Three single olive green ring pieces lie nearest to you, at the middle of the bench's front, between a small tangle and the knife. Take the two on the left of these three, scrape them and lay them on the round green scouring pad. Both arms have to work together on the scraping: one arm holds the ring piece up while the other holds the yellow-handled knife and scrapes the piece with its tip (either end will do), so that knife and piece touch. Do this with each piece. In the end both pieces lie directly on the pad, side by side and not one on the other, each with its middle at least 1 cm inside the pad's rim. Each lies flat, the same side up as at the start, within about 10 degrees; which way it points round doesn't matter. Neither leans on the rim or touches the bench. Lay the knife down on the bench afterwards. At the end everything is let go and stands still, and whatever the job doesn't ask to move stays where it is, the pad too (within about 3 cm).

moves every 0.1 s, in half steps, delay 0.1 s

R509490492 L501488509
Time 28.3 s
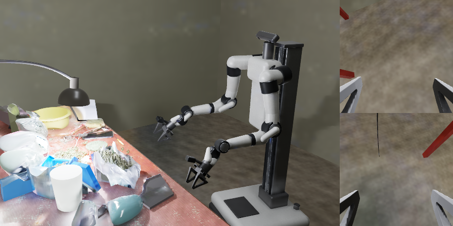C520 R480737779424565489469479593089e595684805 L526742646435569468474520595089e633684689

R517480480500498500500 L505476516500502500500
R526466471501488498500 L508458528499512496500
R539466464502482494500 L516456535499518491500
R543462463504472493500 L514452542499530489500
R544458460505462491500 L513452544500538487500
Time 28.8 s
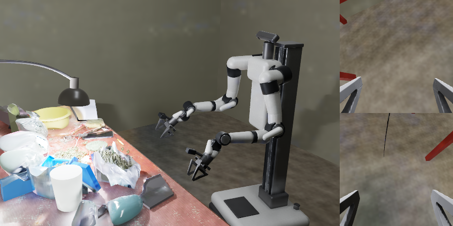C520 R485728773426565483460478589089e597684809 L527732651434570473483521596089e637683686

R543460465507458490500 L516454537499542485500
R537464470507458490500e483466560 L511450531499542485500
R531462468507456490500 L510452528499544485500
R528460471507456492500 L510454528499544485500
R527462475507454492500 L513458525497544484500
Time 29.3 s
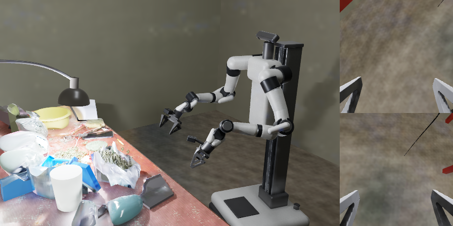C520 R495718764443573463429479567089e594676824 L530721662438578497521520596089e642673670

R528464473507454492500 L511458525497544484500
R528464473507454492500 L508456526497546484500
R526462471507454492500 L507452525498546487500
R525462474507454492500 L505448525498546487500
R525460474507454492500 L507452523496544486500
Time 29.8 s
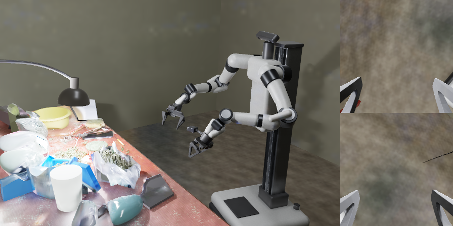C520 R502709757468580449407484532089e585661834 L532711670453586519559514579089e640655657

R524462476509456492500 L505450523495544488500
R524464478509456492500 L508452520496542486500
R525460474506456494500 L510448522496542486500
R525458474506456494500 L508444526497542489500
R528456471507458492500 L507444525497536491500
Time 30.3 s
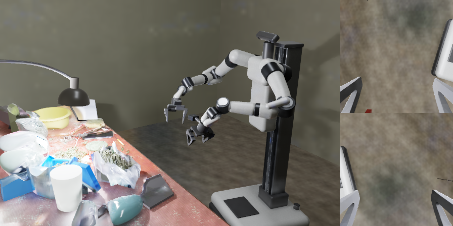C520 R510700750497584446401491492089e577648836 L535699679474591533586506551089e635640652

R529454467507458492500 L508448526497532491500
R528450465504464495500 L510452528499524491500
R532450460501468496500 L506454527499518496500
R533458464501476496500 L505464525499510497500
R530462466501482498500 L505472523499506497500
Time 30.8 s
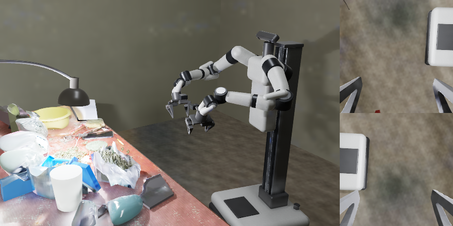C520 R518689744518587453407499462089e572640832 L537687685487593536595501532089e631632651

R524470472501490498500 L504486514
R520476477 L502496507
R513488487 L503502505
R509498492 L503502505
R504502495 L503502505
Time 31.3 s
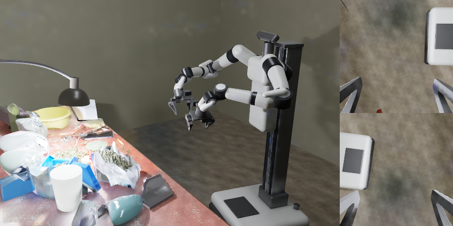C520 R522683740521587455410499457089e570638831 L537684686488593535595501530089e630631651

R504502495 L503502505
R504502495 L503500503
R503502497
hold
hold
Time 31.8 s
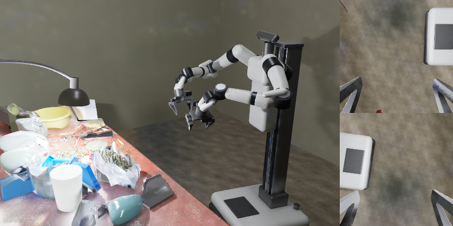C520 R522683739522587455410500456089e569638830 L538684687489593536595500530089e630631651

B505500501
B510500501
B515501500
B518501500
B519501500
B519501500
B519501500
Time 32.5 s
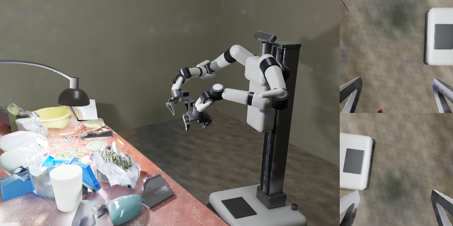C520 R518683738522587455410500456089e565638829 L533684686489593536595500530089e626631649

B519501500
B518501500
B518502500
B518502500
B519502500
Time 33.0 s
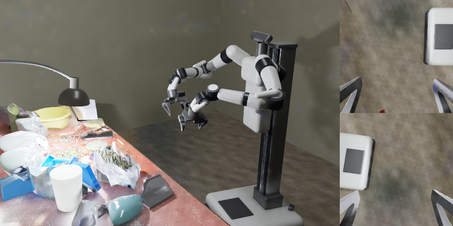C520 R512683736522587455410500456089e560638827 L528684684489593536595500530089e620631647

B519502500
B519502500
B519502500
B519501500
B519501500
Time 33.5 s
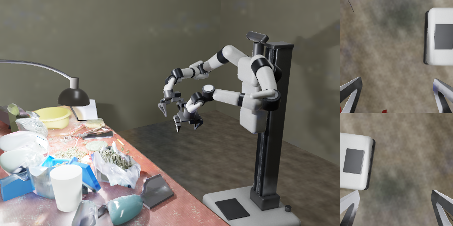C520 R507683734522587455410500456089e554638825 L522684682489593536595500530089e615631645

B519501500
B519502500
B519502500
B519502500
B519502500
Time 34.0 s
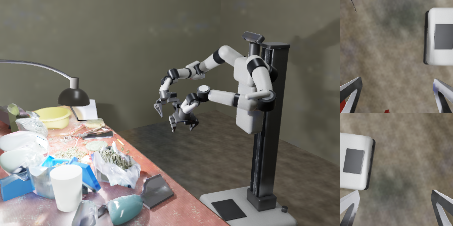C520 R501683732522587455410500456089e548638823 L516684680489593536595500530089e609631643

B519501500
B519501500
B519501500
B519502500
B519502500
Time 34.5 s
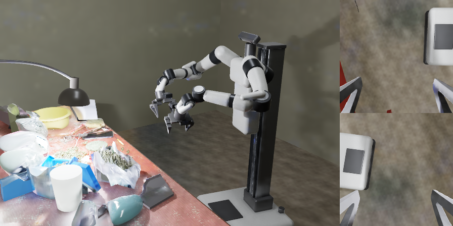C520 R495683730522587455410500456089e543638821 L510684678489593536595500530089e603631641

B519502500
B518502500
B518502500
B518502500
B519501500
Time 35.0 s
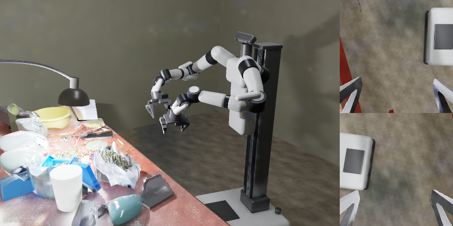C520 R489683727522587455410500456089e537638819 L505684676489593536595500530089e598631639

B519501500
B519501500
B519502500
B519502500
B519502500
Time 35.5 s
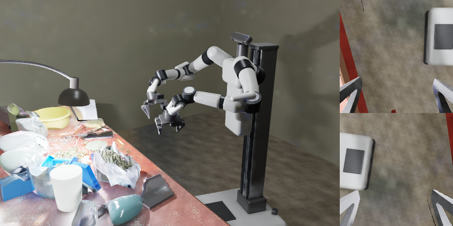C520 R484683725522587455410500456089e531638817 L499684674489593536595500530089e592631637

B519502500
B519501500
B519501500
B519501500
B519502500
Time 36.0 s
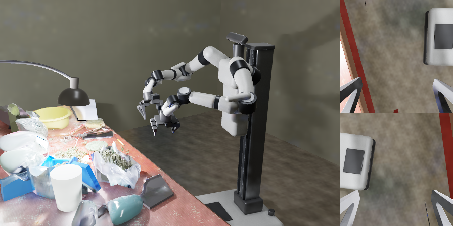C520 R478683723522587455410500456089e525638815 L493684671489593536595500530089e586631635

B519502500
B519502500
B519502500
B519502500
B519502500
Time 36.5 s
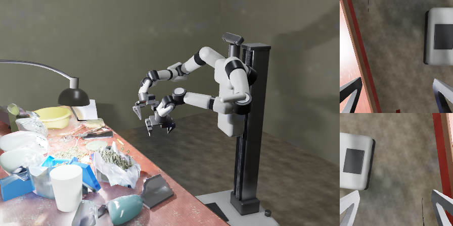C520 R472683721522587455410500456089e520638813 L488684669489593536595500530089e580631633

B519502500
B518501500
B518501500
B518501500
B519502500
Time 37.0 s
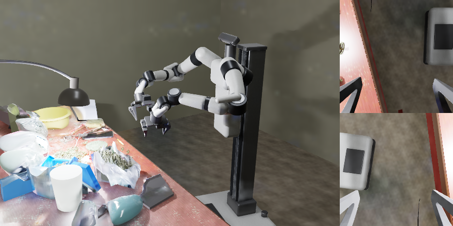C520 R467683719522587455410500456089e514638811 L482684667489593536595500530089e575631631

B519502500
B519502500
B519502500
B519501500
B519501500
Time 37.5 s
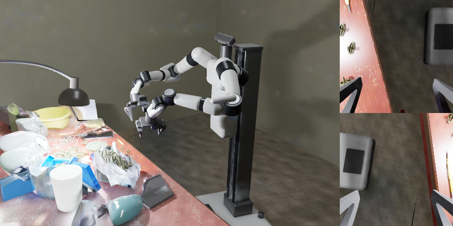C520 R461683717522587455410500456089e508638809 L476684665489593536595500530089e569631629

B519501500
B519502500
B519502500
B519502500
B519502500
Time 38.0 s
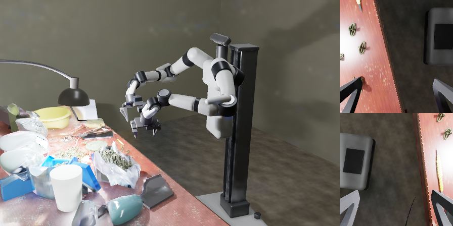C520 R455683715522587455410500456089e503638806 L470684663489593536595500530089e563631627

B519502500
B519502500
B519502500
B519501500
B519501500
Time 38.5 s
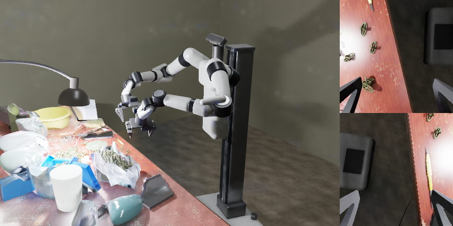C520 R449683713522587455410500456089e497638804 L465684661489593536595500530089e557631625

B518501500
B518502500
B518502500
B519502500
B519502500
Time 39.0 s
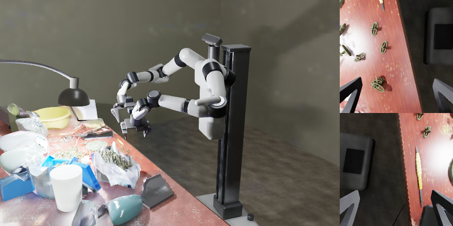C520 R444683711522587455410500456089e491638802 L459684659489593536595500530089e552631623

B519501500
B519501500
B519501500
B519502500
B519502500
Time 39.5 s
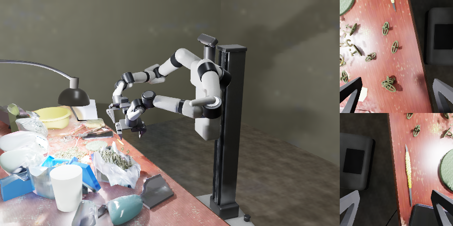C520 R438683709522587455410500456089e485638800 L453684657489593536595500530089e546631621

B519502500
B519502500
B514501500
B509501500
hold
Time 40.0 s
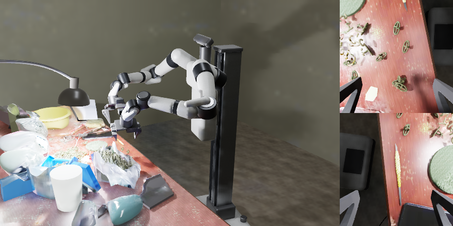C520 R433683707522587455410500456089e480638798 L448684655489593536595500530089e541631619

hold
hold
hold
R501514496498498499460 L501510511502502501460
R503526490496498499460 L501518521502506501460
R505548485491494495460 L505530537506516502460
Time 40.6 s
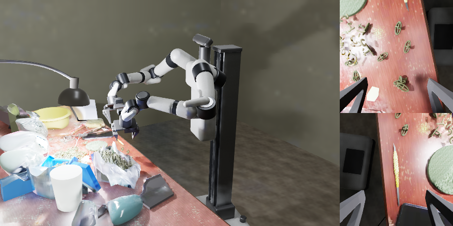C520 R432683706522586455410500456065e480639798 L448684655489593536596500529065e540631619

R506562483486490491472 L505536550510524503474
R508564482484492491487 L506540548512528502489
R509556480486494491500 L506540542512528502500
R506540481492498498500 L507544532510524501500
R505532485 L506546527508518501500
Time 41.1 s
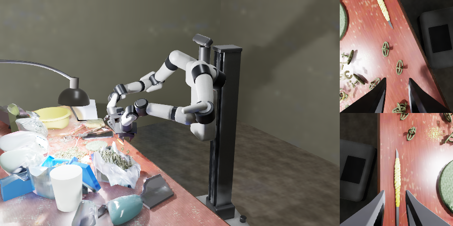C520 R434697702531579448414501450025e481648795 L448692666495589545600501509028e539637620

R502518492 L504544514504510499500
R502508494 L504536508
R498506499 L501520504
L501510504
Re497492501 L499504502
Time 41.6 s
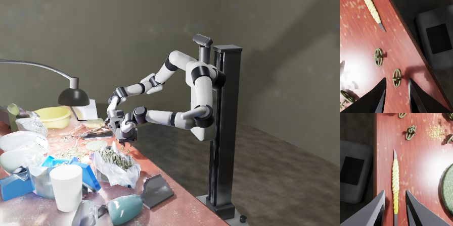C520 R434699701530579447413500450025e481650793 L449699668498588547600501503028e538642622

Re497492501
hold
R496494501
R497496501
hold
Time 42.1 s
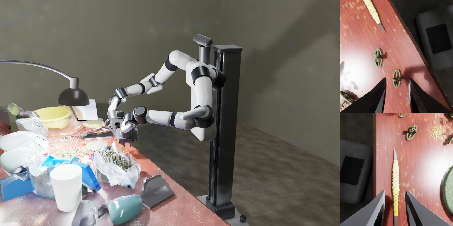C520 R435701700530579447414500450025e481650793 L449699668498588547600501503028e538642622

hold
hold
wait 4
R504508493 L499510502
R509518486 L497522501
R513526485 L499528502
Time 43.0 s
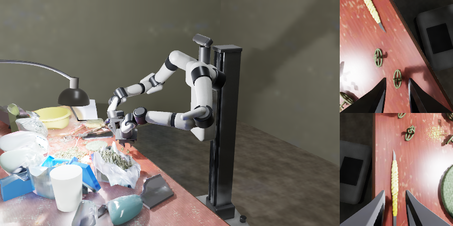C520 R434701700530579447413499450025e481650793 L449701668498588547600501502028e538642622

R511526485 L501528503
R507526490 L499520502
R506524496 L499516502
R503518497 L499512502
R503514497 L501510503
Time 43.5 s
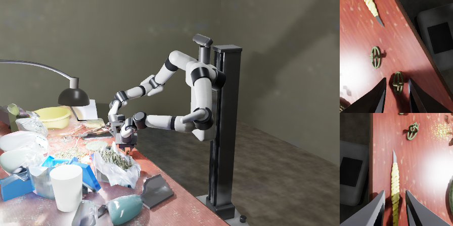C520 R435705698530579447413499450025e481652792 L449706668498588547600501503028e537645623

R505510497 L501506503
R505508497
R503506497
R503506499
R503504497
R504504499
R504504499
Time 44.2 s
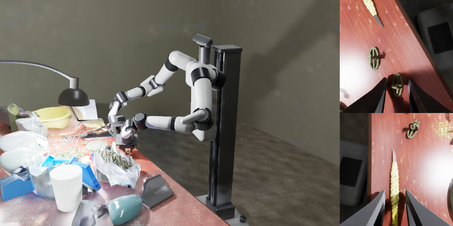C520 R436706698530579447413499450025e482652791 L449707668498588547600501503028e537646624

R503504499
hold
hold
hold
hold
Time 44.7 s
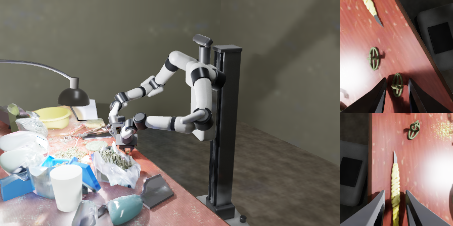C520 R436707698530579447413499450025e482652791 L449707668498588547600501503028e537646624

hold
R499500502499500497474 L500498500501502498472
R500500500499500497474 L498498499501502498472
R500500500501500498488 L501500498501500498486
R500502500500500500490 L503500499500500500487
R498498499500500500490 L503500499500500500487
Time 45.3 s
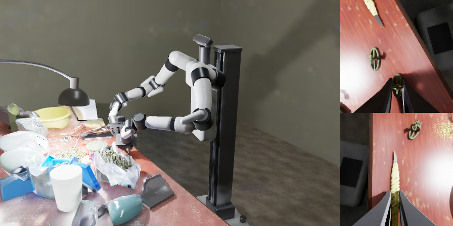C520 R436707698531579447414500450010e482652791 L449707668498588548600501502013e537645624

R497500501500500500490
R500484500 L501484498
R499468502 L500466500
R487444506496498499490 L497452503506494502490
R475422513491498495490 L490444505515488505490
R450428526485498493490 L484456512527480509490
R444444530482496490490 L481472519534472511490
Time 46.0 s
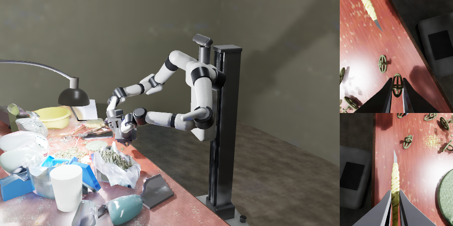C520 R433696698534575443414500449010e480650792 L447697670493584554600504506013e539644623

R446462531486498491490 L488492525539470508490
R460466519489496494490 L485496527539470508490
R475466507492496498490e482470492 L481496527539470510490
R478468503494498500490e482462496 L479494533541472511490
R487478502 L477494539542474513490
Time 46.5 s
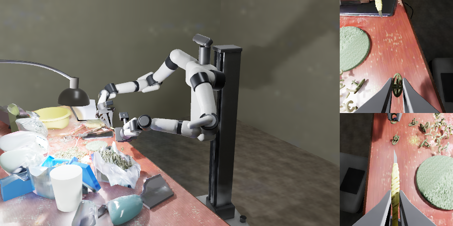C520 R423688704540567437415501448010e478647790 L441693676470561573594507533013e545653624

R490490505 L474492542542474513490
R497494503 L473490540538476512490
R497494501 L473488538534478511490
R497494501e493476502 L473486531527480509490
R497494501e493472502 L476486528521484507490
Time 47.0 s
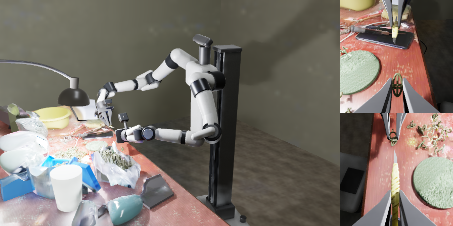C520 R422687704540567437415500447010e476644790 L435691685449533579585503553013e549666632

R495494503 L479486525513490504490
R496494501 L483486522510496503490
L490492512
L494498504
hold
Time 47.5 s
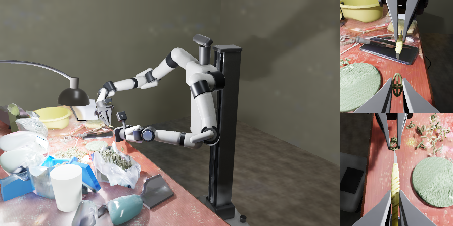C520 R421686705539567437415500448010e476642790 L431689689444525579581500558013e548671637

hold
hold
hold
hold
hold
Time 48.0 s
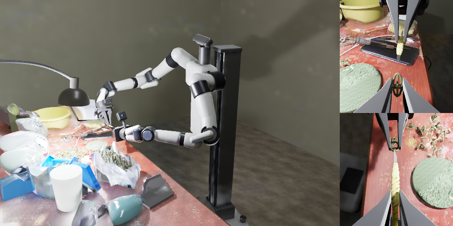C520 R421686705539567437415500447010e476641790 L431689690443524579581501558013e548671637

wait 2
R506504489
R514508477
R514512475
R512510481
R505508491
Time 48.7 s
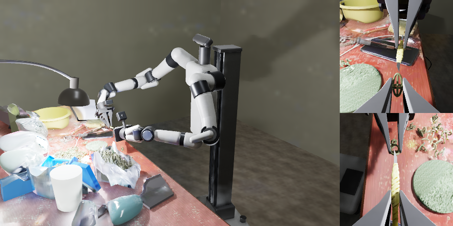C520 R423688702539567436415500448010e476641790 L431689690443524579581500558013e547671637

R500508500e495490496
R499508504e495488496
R496504507
R498498499
R504498495
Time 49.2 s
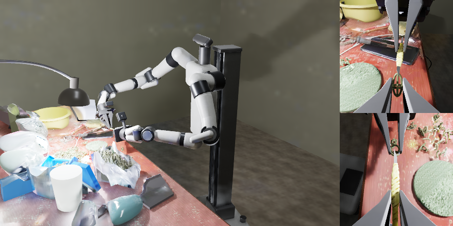C520 R423689702539567437415500447010e475640789 L431689689443524579581500558013e547671637

R505498491
R507498490
R502500494
R500500500
R496502505e497490497
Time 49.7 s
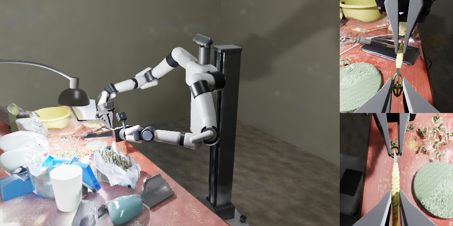C520 R424689701539567437415499447010e475640789 L431689689443524579581500559013e547671637

R495502509e496488499
R497500501
R501500496
R507500492
R508500488
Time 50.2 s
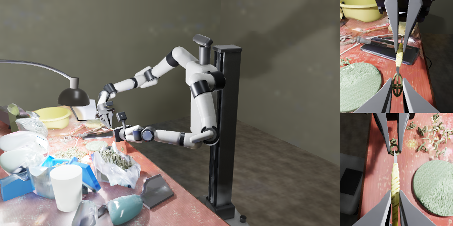C520 R423689702539567437415499448010e475639789 L431689689443524579581500559013e547671637

R504500495
R499502502
R498504506
R498504508
R501504503
R503502497
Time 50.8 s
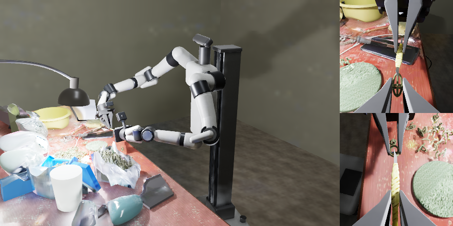C520 R423689701538567436415499448010e475639789 L431689689443525579581500559013e547671637

R506500496e497492497
R503500497e497492497
hold
hold
hold
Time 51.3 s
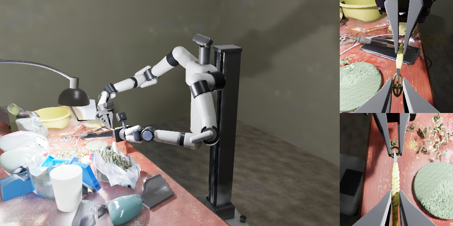C520 R424689701539567437415500447010e474638789 L431689689443525579581500559013e547671637

hold
R491496514
R485494527
R490490537508500502490 L489504494499498497490
R503488537515500507490 L476508490495496496490
R510486526513498506490 L461508485489492488490
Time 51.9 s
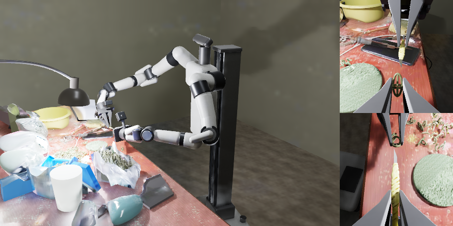C520 R422688706538569438415500448010e475636790 L430689689443525578581500559013e546670637

R507490517505498504490 L456510486483488482490
R503498511 L449504484476484476490
R502502507 L447500481471480472490
R504502499 L447498481469480471490
R505502497 L450498484469480471490
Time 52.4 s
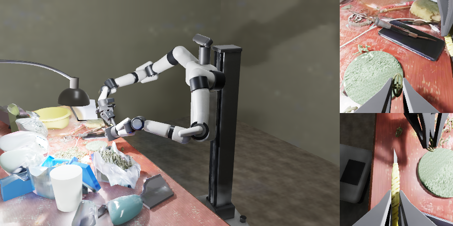C520 R422686709536573441415500447010e476632794 L419692685441550564571494570013e533665637

R504502499 L453502483468478469490
R504502499 L456502486468478469490
Re498490499 L458502487469480471490
Re498488499 L459506489471482472490
L467516492476484476490
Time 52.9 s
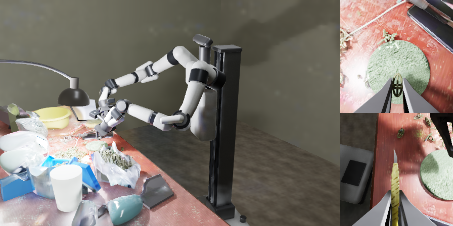C520 R424687709538572442416501446010e476632794 L409695681451579537555495583013e514655644

R492494499 L474520496479486481490
L486528498487492489490
L494536500493498496490
L499532497
L502532494
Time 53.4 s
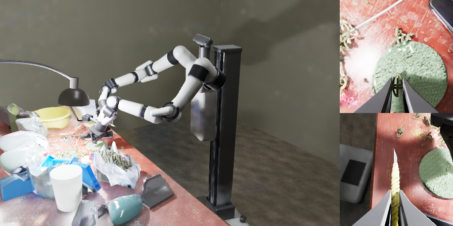C520 R423687709537573442415500447010e476631794 L404701680459588524548499588013e503649653

L501522498
L499516497
L501510498
L501506498
L501506498
